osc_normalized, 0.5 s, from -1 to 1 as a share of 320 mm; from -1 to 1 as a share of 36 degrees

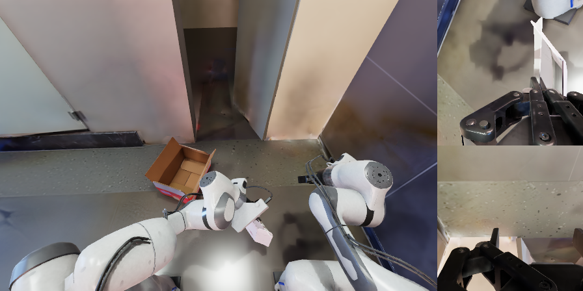R 346 -367 392, 47 2 -88, 0 100 2, 88. L 224 -137 291, -13 -58 -80, -45 76 -47, 2. Camera -46 31 1106, 65 -1 -76, -4 -100 -1

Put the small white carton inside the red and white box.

[0.000, 0.000, 0.000, 0.000, 0.000, 0.000, -1.00, 0.079, -0.048, 0.440, 0.014, 0.019, 0.105, 1.00]
